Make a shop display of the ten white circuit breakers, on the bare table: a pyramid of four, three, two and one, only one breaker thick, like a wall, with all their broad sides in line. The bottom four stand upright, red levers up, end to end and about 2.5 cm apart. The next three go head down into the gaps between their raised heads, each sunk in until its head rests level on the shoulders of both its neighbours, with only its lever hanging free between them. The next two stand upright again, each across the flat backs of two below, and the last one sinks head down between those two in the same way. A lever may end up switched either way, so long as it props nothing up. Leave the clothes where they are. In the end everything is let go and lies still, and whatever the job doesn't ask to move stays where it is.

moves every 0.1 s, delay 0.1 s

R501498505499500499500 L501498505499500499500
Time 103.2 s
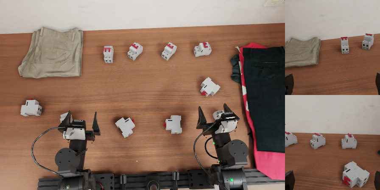C569 R564676307488507599599501512091 L444678301501509600600509498092

R502496510 L501496510
R504502532491501497490 L504501532491501497489
R507505552486502496489 L507504550485502496489
R510510571479502495487 L509510568478502496488
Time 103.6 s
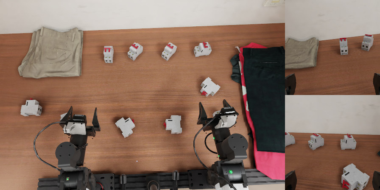C569 R564677314489513599599501511084 L445679308503514599600507496084

R513505581479502494492 L510503578479501496493
R514500586480500494493 L511496584481499497493
R514498588481499495500 L511495585481497498500
R514497589482497496500 L511495585482496499500
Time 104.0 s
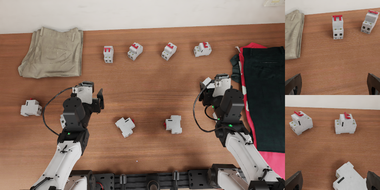C569 R568686339493546589600499509072 L449688332507547588600501491072

R514498589482496497500 L510494587483495500500
R513496589483496498500 L510492587484495501500
R513496590485495498500 L510492587485495501500
R511497579489495499500 L508494575489495501500
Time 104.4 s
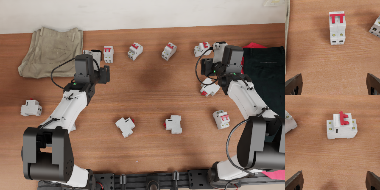C569 R572691367493570571599499511071 L453693358504572570600500494071

R509501566492496500500 L507498564493495501500
R505507544497497500500 L504505543498496501500
R502512531 L503509530
R501512517 L501508517
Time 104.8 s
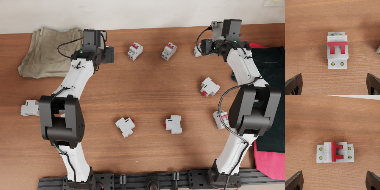C569 R574694386492578561599500514071 L455696376501580560600501497071

R501508514 L501503515
R501500511 L501496513503499500500
R501496510503498500500 L501492512504499500500
R501495510503498501500 L501491511504499500500
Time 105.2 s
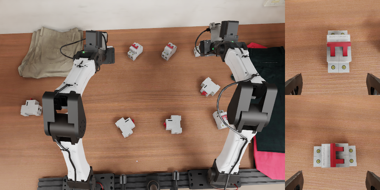C569 R574698387491579561599500514071 L455700377501580560600501498071

R501495510503498501500 L501492510503499500500
R501495509 L501492510503499500500
R502496509 L501492510503499500500
R502496509 L501494509
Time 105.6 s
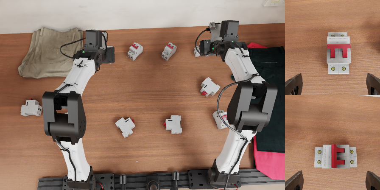C569 R574698387491579561599500515071 L455699378501580560600501498071

R502496509 L501494509
R502496509 L501495507
R502496509 L501497506
R502497506 L501497505
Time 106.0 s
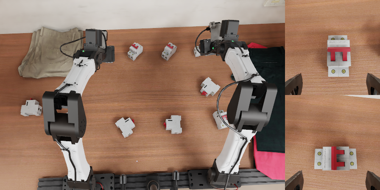C569 R574698388490578561599500516071 L455699379501579561600501498071

R502499504 L501497505
R501499502 L501497505
R500499502 L501497505
L501497505
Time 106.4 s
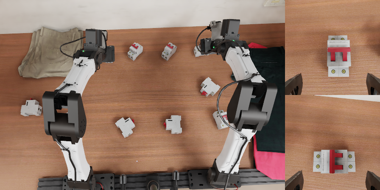C569 R574697389490578562599500516071 L455699379501579561600501498071

L501497505
L501497504
L501498503
hold
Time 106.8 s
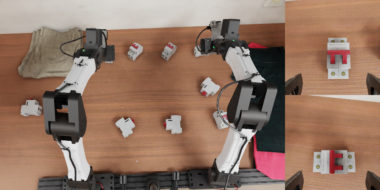C569 R574697389490578562599500516071 L455698380500579562600501498071

hold
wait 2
L501502503
L503504505501501500500
L504512507
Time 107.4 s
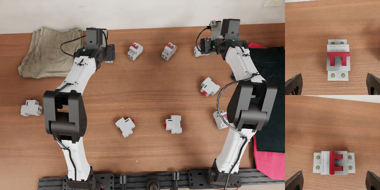C569 R574697390490577562599500516071 L455698380500578562600501499071

L504519509
L504524510
L503524509
L502515506
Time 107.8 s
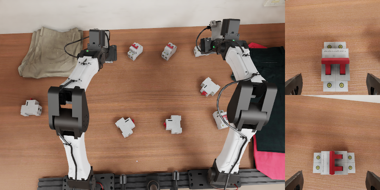C569 R574697390490577562599500516071 L456705383501578562600501498071

L500511506
L500507507
L500508507
L499510505
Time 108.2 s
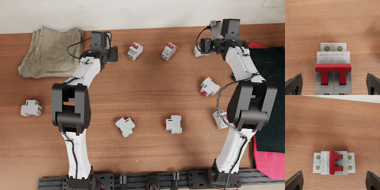C569 R574697390490577562599500516071 L457709385501578562600501498071

L499508504
L499507503
L499505504
L499504504
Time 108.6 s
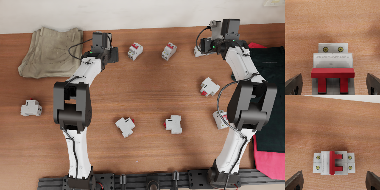C569 R574697390490577562599500516071 L457712386501578562600501498071

L499504502
L499504499
L499502499
L498503497
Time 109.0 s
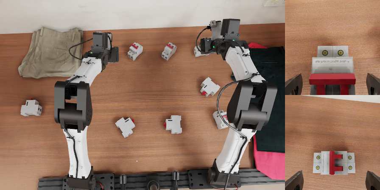C569 R574697390490577562599500516071 L457713387501578563600501498071

L499504497
L499504497
L499504497
L498504497
L499504496
L499504497
L499504497
L498504497
L499504497
L499504497
L499504497
L498504497
L498504497
L499504497
L499504497
L498504497
L499504497
L499504496
L499504497
L499504497
L499504497
L499504497
L499504497
L498504497498500500460
L498504496498500500460
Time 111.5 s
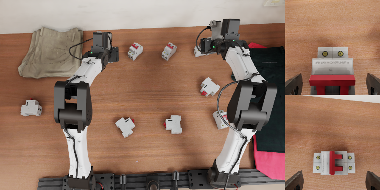C569 R574697390490577562599500516071 L457713388501578563600501498060

L499504497499500500478
L499504497498500500492
L499504496498500500492
L499504497499500500492
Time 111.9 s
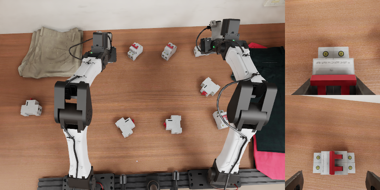C569 R574697390490577562599500516071 L457713388501578563600501498036

L499504497
L499504496
L499504496
L499504496
L499491496
L499478495
L501462494499502500490
L504446495501503500490
L521448486503512499490
L538450478506521498490
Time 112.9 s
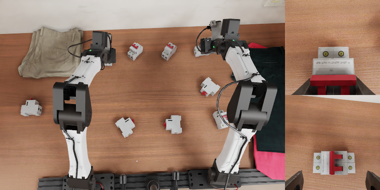C569 R574697390490577562599500516071 L457712383500583556600502497036

L557449464508532498490
L569451455509539497490
L574454451509542497490
L573456450509544496490
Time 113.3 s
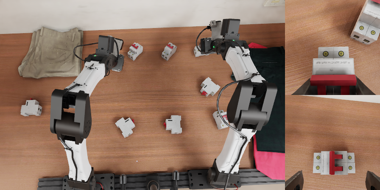C569 R574697390490577562599500516071 L472706371516583554596501471036

L567463454510542495490
L562470456510539495490
L542487470508528495490
L526501481505519496490
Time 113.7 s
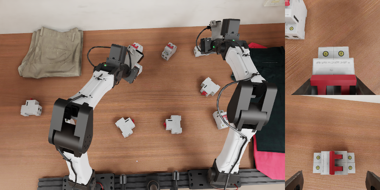C569 R574697390490577562599500516071 L492703356537581546578500437036

L513500491504511497490
L506497496503507497490
L505494498503505497490
L505493498502504497490
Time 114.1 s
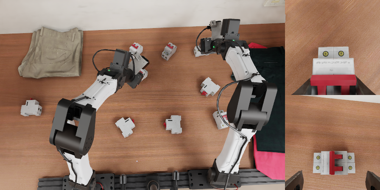C569 R574697390490577562599500516071 L496706353542579544571501430036

L504493498502504497490
L504492498502504497490
L505492498501504497490
L505492498501504497490
